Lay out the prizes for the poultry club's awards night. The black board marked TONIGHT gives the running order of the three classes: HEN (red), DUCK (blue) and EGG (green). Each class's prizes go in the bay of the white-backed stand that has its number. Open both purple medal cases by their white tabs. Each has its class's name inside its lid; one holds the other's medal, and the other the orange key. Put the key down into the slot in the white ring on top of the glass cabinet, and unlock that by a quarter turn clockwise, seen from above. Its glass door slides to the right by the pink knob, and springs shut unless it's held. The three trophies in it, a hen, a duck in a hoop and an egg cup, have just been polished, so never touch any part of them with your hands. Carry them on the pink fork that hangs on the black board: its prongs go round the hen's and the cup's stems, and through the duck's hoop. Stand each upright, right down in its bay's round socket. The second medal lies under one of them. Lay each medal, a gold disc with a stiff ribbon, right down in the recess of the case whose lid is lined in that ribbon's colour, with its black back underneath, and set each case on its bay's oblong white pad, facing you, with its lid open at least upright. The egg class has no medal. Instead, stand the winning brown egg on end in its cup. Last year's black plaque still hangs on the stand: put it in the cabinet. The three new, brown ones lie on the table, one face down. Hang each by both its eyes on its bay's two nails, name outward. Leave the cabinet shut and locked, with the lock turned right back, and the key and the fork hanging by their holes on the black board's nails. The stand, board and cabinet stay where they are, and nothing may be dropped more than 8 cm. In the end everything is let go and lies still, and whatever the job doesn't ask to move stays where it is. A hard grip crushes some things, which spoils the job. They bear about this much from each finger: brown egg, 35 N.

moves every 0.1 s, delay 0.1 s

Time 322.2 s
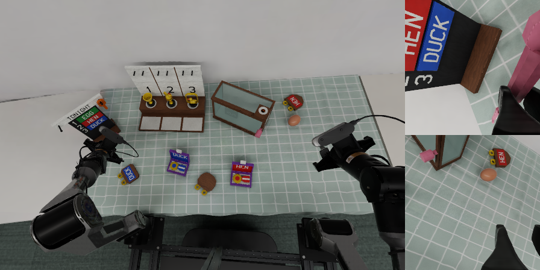C566 R575655305503578562587467537034 L386694326469576558576556468016

L471472501531465479490
L470471501531466480490
L468469499533466480490
L465466497534465481490
L465468497534468483490
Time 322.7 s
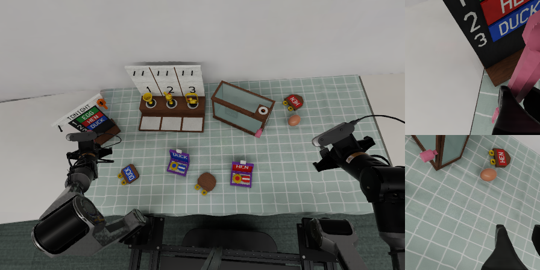C566 R575655305503578562587467537034 L373687325458565564591531529016

L466471497532471485490
L471480505524481491490
L476491512516489495490
L483494513509495499490
L489491510507498502490
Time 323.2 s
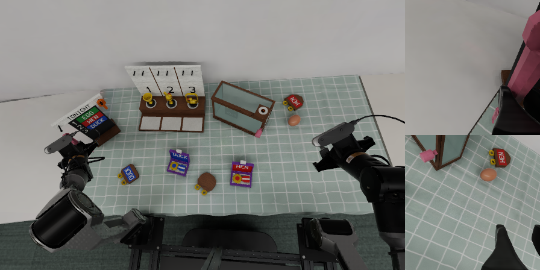C566 R575655305503578562587467537034 L362683324449555566580502561016

L492488508505499503490
L494488507505499503490
L494488506504499503490
L494489506504499503490
L494489506504500503490
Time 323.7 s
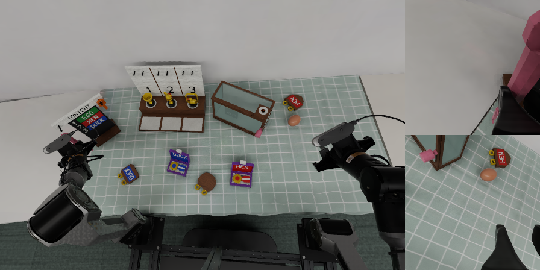C566 R575655305503578562587467537034 L361684325448555566578500562016

L495489506504500503490
L495488506504500503490
L496487506504500503490
L496488506504500503490
L496488505504500503490
L496488505504500503490
L496488505504500503490
L496488505504500503490
L496488505504500503490
L496489505504500503490
L497492503503500502490
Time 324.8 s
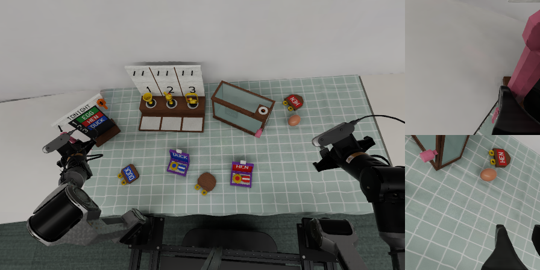C566 R575655305503578562587467537034 L360683326447553566578500562016

L498495502
L499497501
L500497501
L500497501
L499497501
L499497501
L499497500
L500498500
L500498501
L500498501
L500498500
L500498500
L500498500
L500498501500501501490
L500498502
L500498503500502500490
L500498504
L500499503
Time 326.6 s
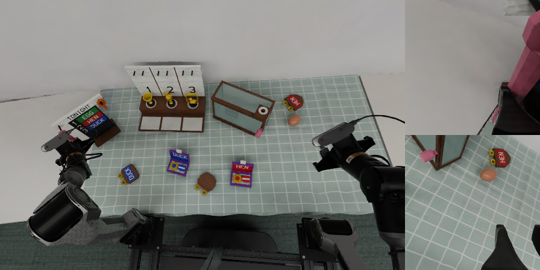C566 R575655305503578562587467537034 L360681327447551568579500561016

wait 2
L500502500
hold
L500502499
L500502499
L500502499
L500502499
L500502499
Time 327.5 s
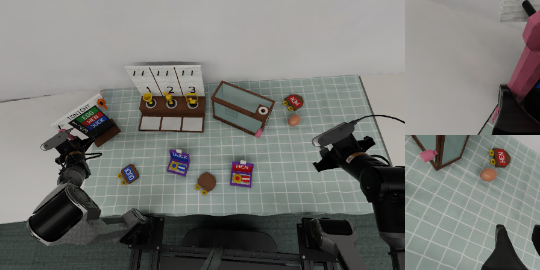C566 R575655305503578562587467537034 L360680328448551569579500561016

L500502499
L500502499
L500502499
L500502499
L500502499
L500502499
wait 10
L499500502
L498500503
L498500503
L497500503
L497500504
L497499504
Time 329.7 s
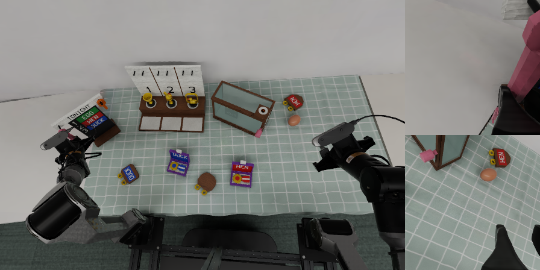C566 R575655305503578562587467537034 L359681328448552568579500561016

L497499504
L497499504
L498500504
L498500504500501501490
L498500502
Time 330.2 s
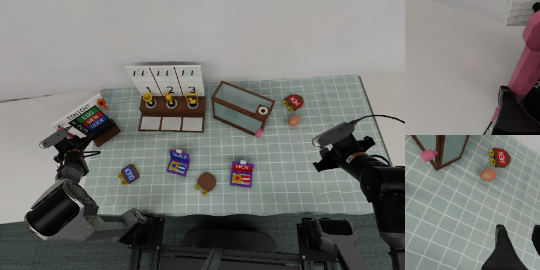C566 R575655305503578562587467537034 L358681330448552568579500561016

L499499502
L500498502
L500498502
L500498501
L500498501
L500498501
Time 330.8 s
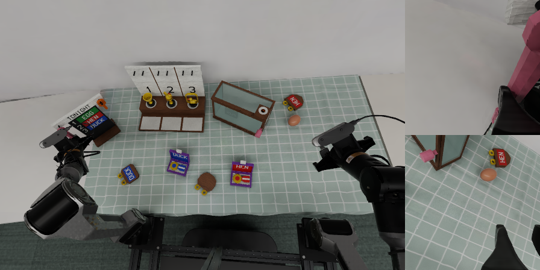C566 R575655305503578562587467537034 L357682330448552568580500561016

L500498502
L500498502
L500498502
L500498501
L500498501
L500498501
L501498501
L501498501
L500498501
L500498501
L500498501
L501498501
L500498501
L500498501
L500498501
L501498501
L499498503
L497498506
L495498507
L495498506
L497499504
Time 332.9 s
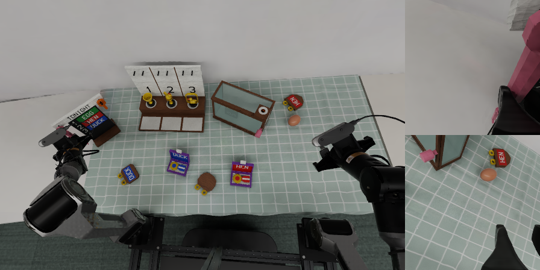C566 R575655305503578562587467537034 L356681331448552568580500561016

L499500502
L500501501
L500501501
L500501501500500500518
L500500501500500500518
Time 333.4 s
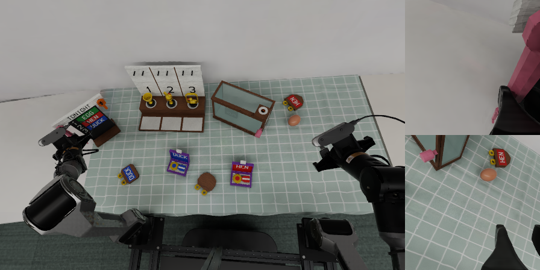C566 R575655305503578562587467537034 L355682332448552568580500560018

L500499501500500500514
hold
hold
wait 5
L509491489
L518480478
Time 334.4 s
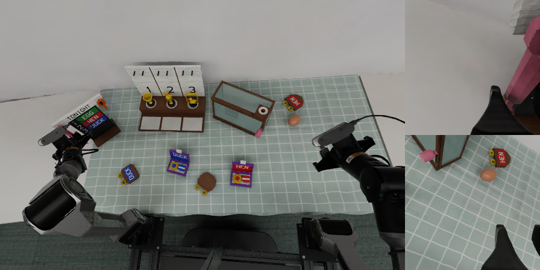C566 R575655305503578562587467537034 L355681332448552568580500561033

L520483469500494494505
L516491466499489488505
L510512463499478476510
L507527462499470467508
L511535463499465463512
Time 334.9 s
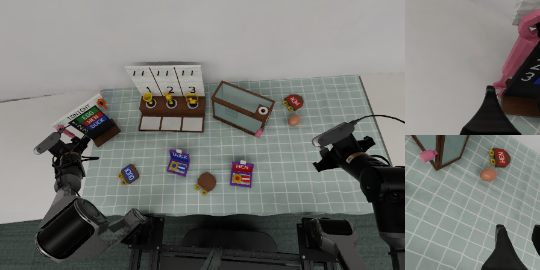C566 R575655305503578562587467537034 L361677321447560560570490571043

L515534466500463462509
L524529471501464463512
L530528473500465464509
L539526476499465463512
L544522478497466463509
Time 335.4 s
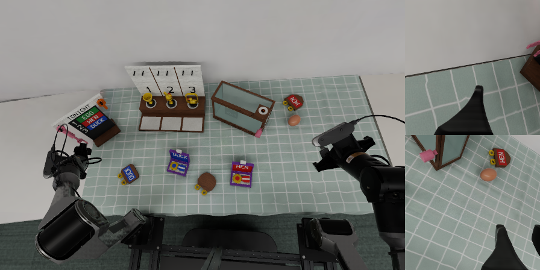C566 R575655305503578562587467537034 L368690308462586535515469594063

L551518481496467463512
L555514483494468463508
L562509486493468462512
L566504487491469461509
L554510492492477470507
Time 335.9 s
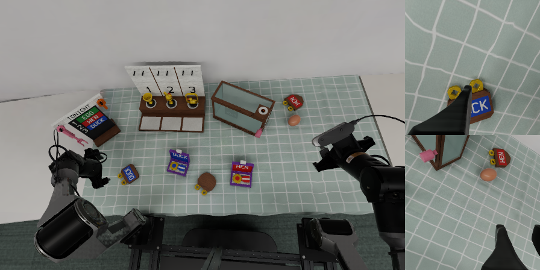C566 R575655305503578562587467537034 L388695301497598518458482589083

L540516496494485479500
L522514498496493489500
L511510497498496494500
L505506497498498497500
L503505496
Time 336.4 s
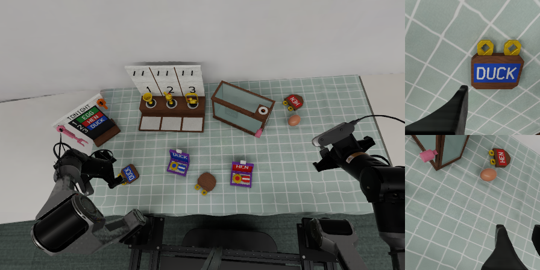C566 R575655305503578562587467537034 L399698300517598513442499582088

L503504496
L502504496
L502504496
L502504496
L502504496
L502504496
L502503496
L501502498
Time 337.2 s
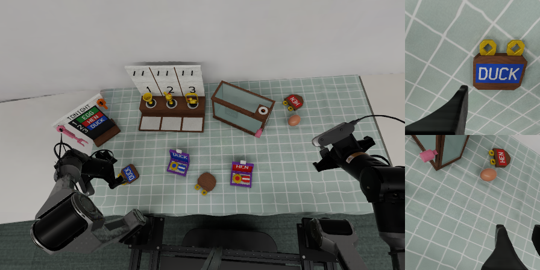C566 R575655305503578562587467537034 L400699300518598512442500581088

hold
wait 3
L503511501
L505520502
L506524503
L505518503
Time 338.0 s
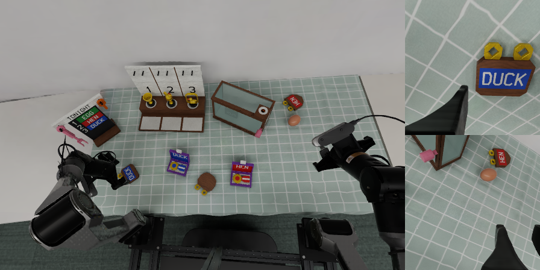C566 R575655305503578562587467537034 L401703299518598512441501581088

L504514504
L504513503501501501500
L505512503
L504511502
L503509502
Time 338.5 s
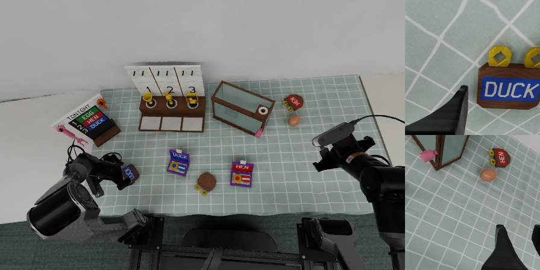C566 R575655305503578562587467537034 L402709300517598512440501580088

L503508502
L503508502
L503508502
L503506501
L502503501
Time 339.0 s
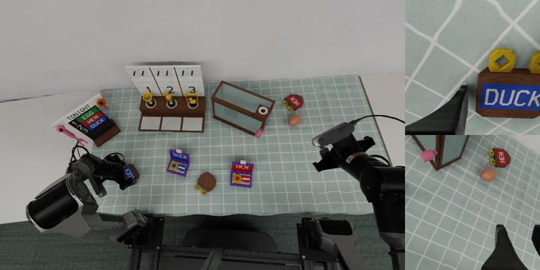C566 R575655305503578562587467537034 L403713301517598512440501580088

L502501500
L502500500
L502500500
L502500500
L502500500
L502500500
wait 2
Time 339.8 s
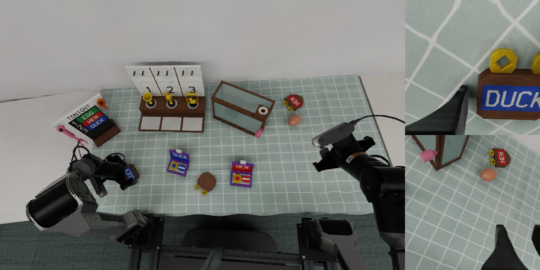C566 R575655305503578562587467537034 L403713301517598512440500580088

L501500500501501500460
L500500500501501500460
L500500500501500500460
L500500500500500500460
L499500500500499500460
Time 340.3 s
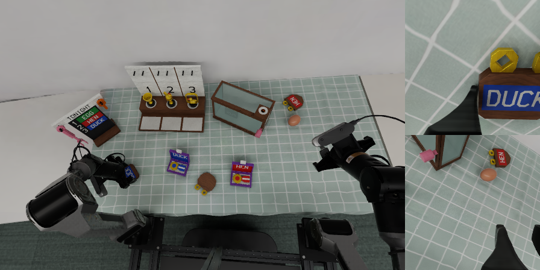C566 R575655305503578562587467537034 L403713301517598513442500581069

L499500500500499500460
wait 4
L500490500
L500481499
L502475505503505503490
L504472510507512505490
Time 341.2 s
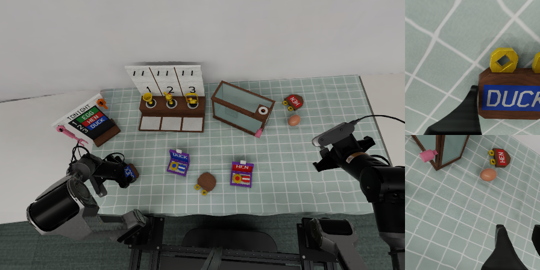C566 R575655305503578562587467537034 L404711301517598513441499581069

L510478521514524511490
L516484530520534516490
L519487532522538520490
L519488533524537521490
L521484533525538524490
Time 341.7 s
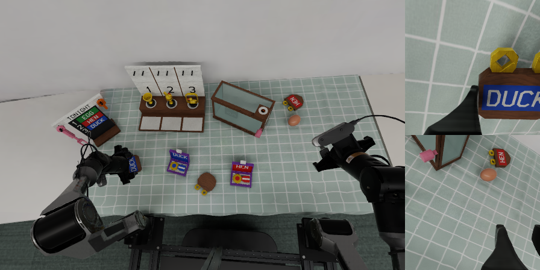C566 R575655305503578562587467537034 L410704309509595529477474594069

L522481533526539526490
L522476534526538527490
L521473535526536528490
L520470537524531527490
L519468538523528525490
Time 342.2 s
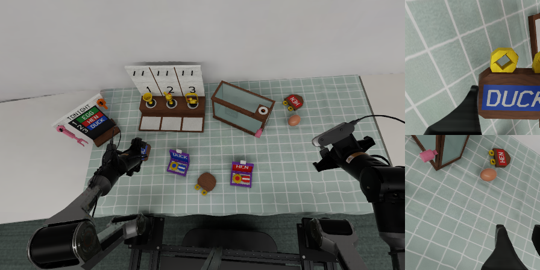C566 R575655305503578562587467537034 L420698321503583556538447576069

L519467541521524523490
L520467543520522523490
L524464552520520523490
L527462559520518523490
L532461562521517523490
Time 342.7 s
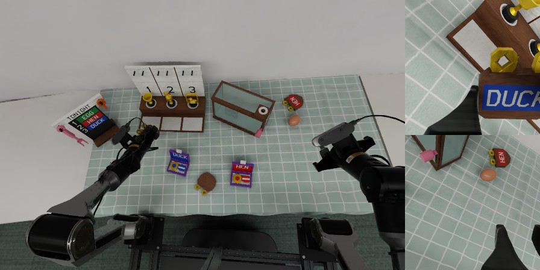C566 R575655305503578562587467537034 L430687337503566575575449542069

L536460561521517524490
L542461557522516524490
L546462553522514524490
L551464547522512524490
L553464542522511524490
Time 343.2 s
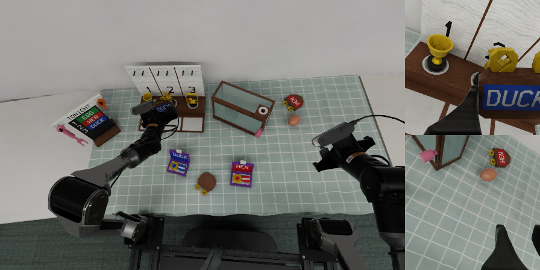C566 R575655305503578562587467537034 L448676359505545589595470510069

L553467536521509523490
L553470531521507522490
L538482529516504515490
L523491529511502509490
L509495521506500503490
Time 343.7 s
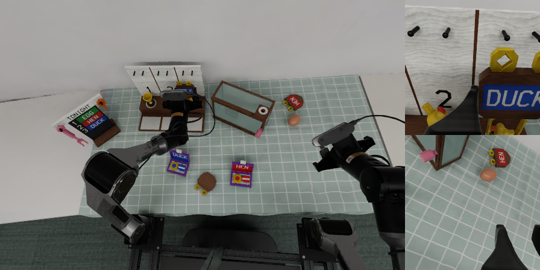C566 R575655305503578562587467537034 L468670372507526596600497494069

L504492513505500501490
L502489507504500501490
L501488506504500500490
L500488506504501500490
L500489506504500500490
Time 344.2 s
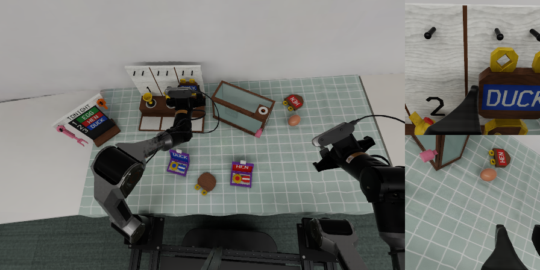C566 R575655305503578562587467537034 L470672375507525597600499493069

L501489505504500500490
L501489505504500500490
L500488504504500500490
L500488504504500499490
L500488504504500499490
L500488504504500499490
L500488504504500499490
L501488504504500499490
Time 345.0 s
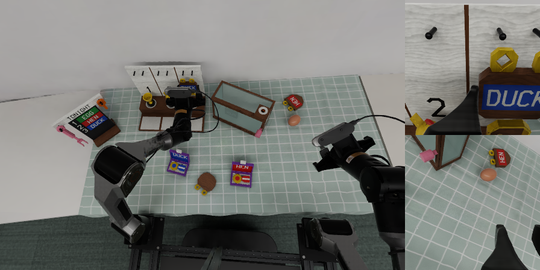C566 R575655305503578562587467537034 L470672375507524597600500493069

L501489504503500500490
L501490503
L500491503
L500492503
L500492502
L500492502
L499493502
L499492503
L499493503
L500492502
L500492502
L500492502
L500492502
L500492502
L500492502
L500492502
L500492502
L499493502
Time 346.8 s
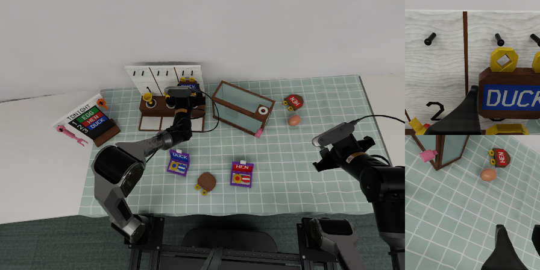C566 R575655305503578562587467537034 L470671376507523597600500493069

L499494502
L499496501
L500496501
L500496500
L500496500
L500497500
L500496501
L500495502
L499495503502500499490
L499496504
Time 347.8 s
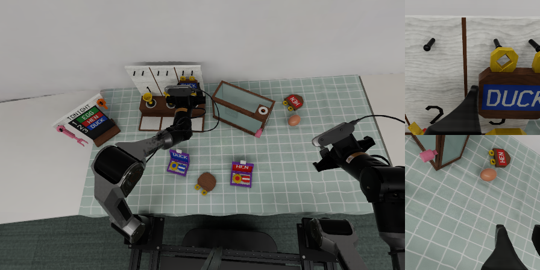C566 R575655305503578562587467537034 L471670376507522597600500493069

L500497503
L501497502
L501499501
hold
hold
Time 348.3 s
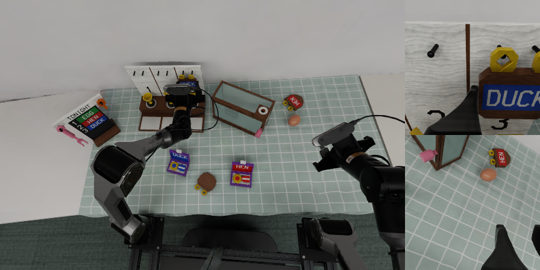C566 R575655305503578562587467537034 L470669377507521598600500493069

hold
hold
L501500501
L502501502
L502501502
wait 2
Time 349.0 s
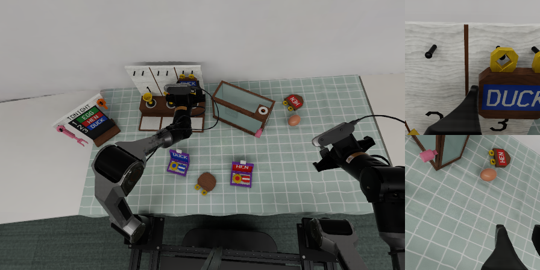C566 R575655305503578562587467537034 L470669378507521598600499493069

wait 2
L501500501
L500500502
L500500503
L500501504
L500501504
L501501504
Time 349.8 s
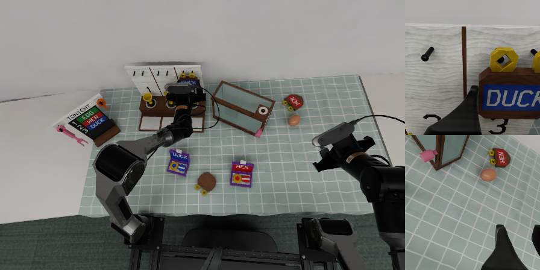C566 R575655305503578562587467537034 L471669379507520598600499493069

L501501504
L501501504
L501501503
L501502501
hold
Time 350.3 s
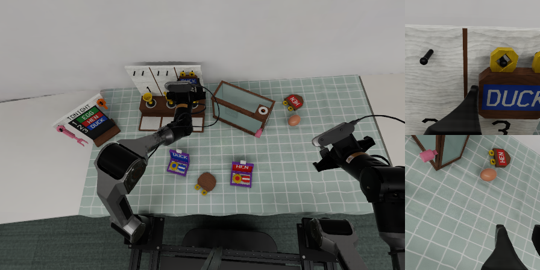C566 R575655305503578562587467537034 L471669380506520598600499494069

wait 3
L501501502
L500501505
L500501506
L500501505
L501502503
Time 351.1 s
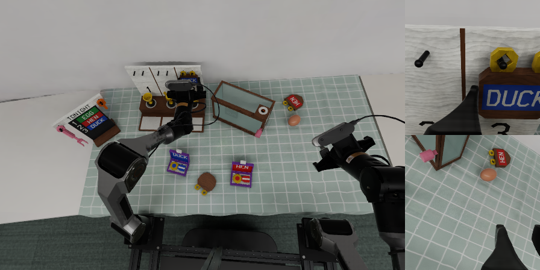C566 R575655305503578562587467537034 L471669382507520598600498493069

L501502501
L500503500
L500502500
L500502500500500500518
L500502500500500500518
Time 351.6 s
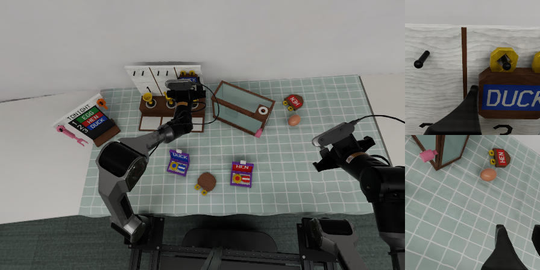C566 R575655305503578562587467537034 L471669382507520598600499493070

L499501500500500500515
hold
hold
hold
hold
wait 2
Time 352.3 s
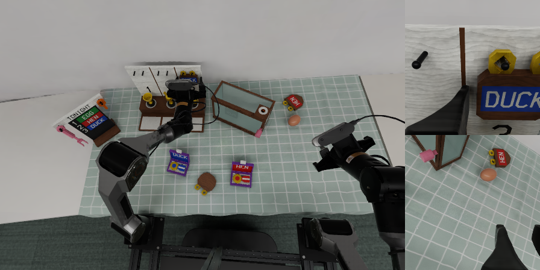C566 R575655305503578562587467537034 L471669382507520598600499493086

hold
hold
R474504510501491505505 L499499489
R447509520502483511505 L499496478
R428511523503478516508 L498489467
R421514521501478518506 L500479460
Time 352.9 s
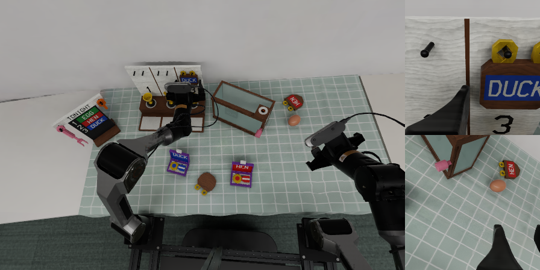C566 R566656308491576564584471546040 L470670379507522597600500493086

R421514514500480518508 L500482472
R422513509499482517505 L500488485
R426515502498485516507 L500495495
R429516497497487515505 L501497497
R434518492496489514508 L501497497
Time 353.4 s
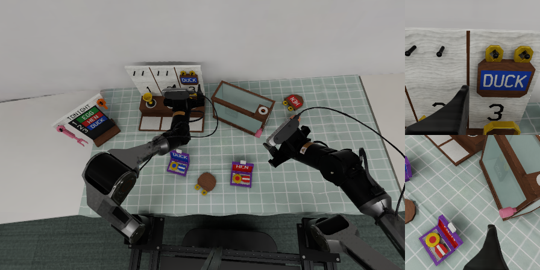C566 R535662313457571555572490569052 L470666371507521598600498493086

R436519489496491513506 L501497497
R442521485496493510508 L501497497
R446524482495494508505 L501497497
R453527479495496506508 L501497497
R457530476495497504506 L501497498
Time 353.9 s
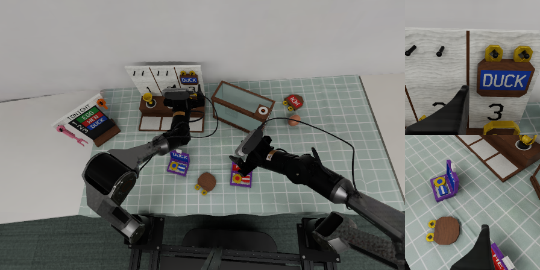C566 R509671307440566544562504578064 L470665371507521598600499493086

R463533474496499501508 L500498499
R468535473496500499505
R476538471497501496507
R481540470498502495505
R489543470500502492508
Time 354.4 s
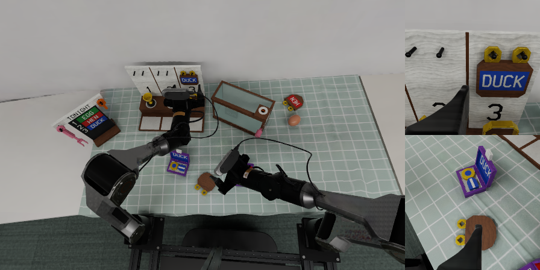C566 R495684295438568539559509580076 L470665370507520598600499493086

R494544470502503489506
R495541482502502491505
R493538493502502493500
R495524500501502496500
R496511501
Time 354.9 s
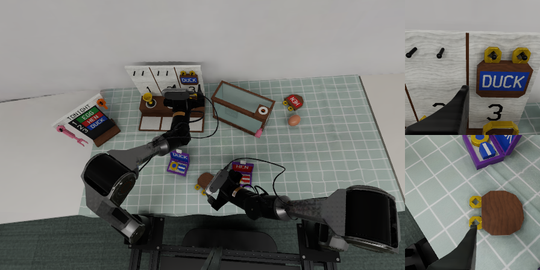C566 R491701287448575541562501578085 L470665370507520598600499493086

R496502501
R496500501
R497500501
R497500500
R497500500
R497500500
R497500501
R497500501
R498500500
R498500500
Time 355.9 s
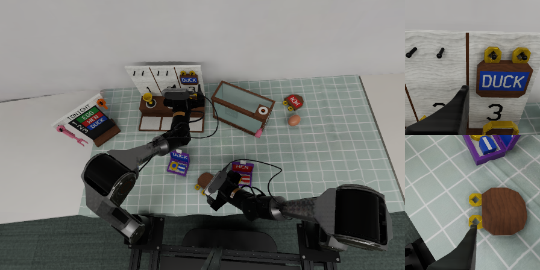C566 R491703287448575541562500578085 L470665370507520598600499493086

R498500500
R498500500
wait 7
R495505504
R492509506
R490510508500500501500
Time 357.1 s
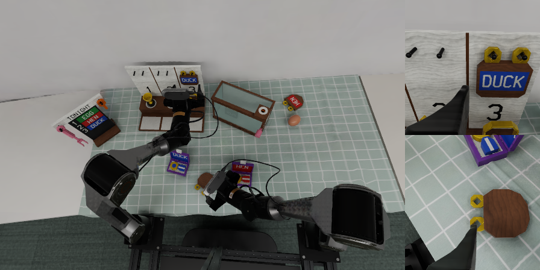C566 R489703287448575541562499579085 L470665370507520598600499493086

R494506507
R495505507
R496505507
R496506507
R496505507
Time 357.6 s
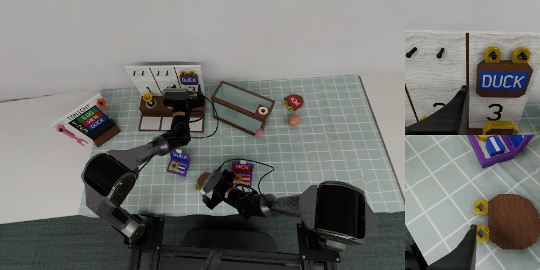C566 R486707288447575541561500579085 L470665370507520598600499493086

R496505508501501501500
R496505508
R497503506
R499501505
R501500504
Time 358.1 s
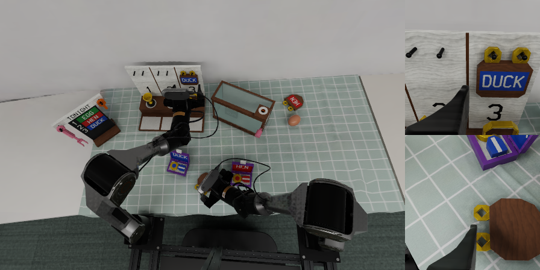C566 R484709290447574541561500579085 L470665370507520598600499493086

R501500504
R502500504
R502500503
R502500503
R502500503
R502500503
R502500503
R502500503
R502500503
R502500503
R502500503
R502500503
R502500503
R502500503
R501500502
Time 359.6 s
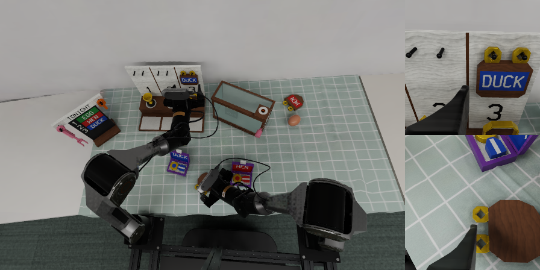C566 R484709290447574541561500579085 L470665370507520598600499493086

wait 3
R499502502
R498504503
R496506504
R495506504
R495505505
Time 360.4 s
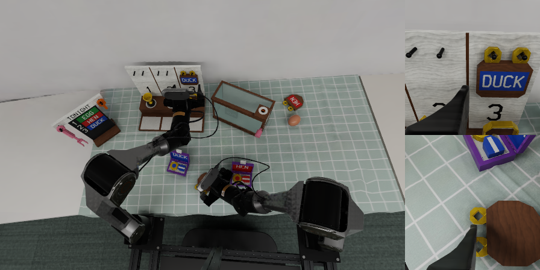C566 R484710291448574542562500579085 L470665370507520598600499493086

R495505505
R496503503
R498502502
R499500501
hold
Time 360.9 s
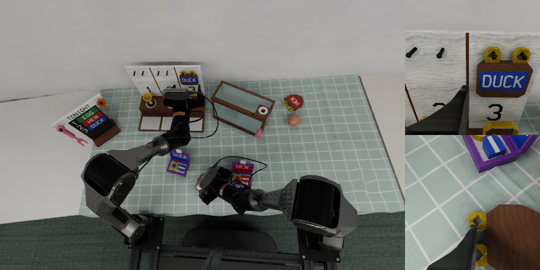C566 R483712293447574542562500579085 L470665370507520598600499493086

hold
R499500500500501500460
R499500500500501500460
R499500500500501500460
R500500499500500500460
